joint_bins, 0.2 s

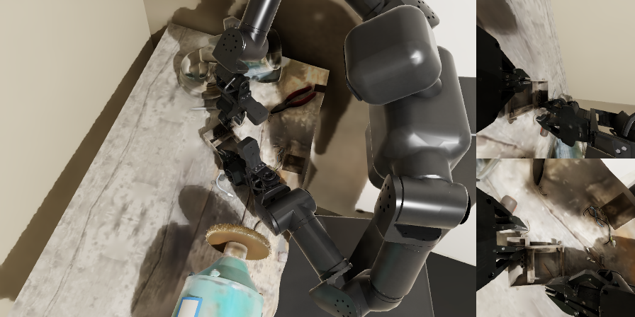R joints -118 -34 154 -113 -21 9 38, 400 -214 26, 1 -1 -100, 71 71 1, 33. L joints -5 23 -47 -114 21 31 9, 417 -90 32, 68 -65 -35, -70 -71 -2, 3. Camera 309 636 1149, 5 -54 -84, -100 -8 0

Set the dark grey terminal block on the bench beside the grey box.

125 127 128 127 127 128 130 76 128 128 128 128 128 128 128 0
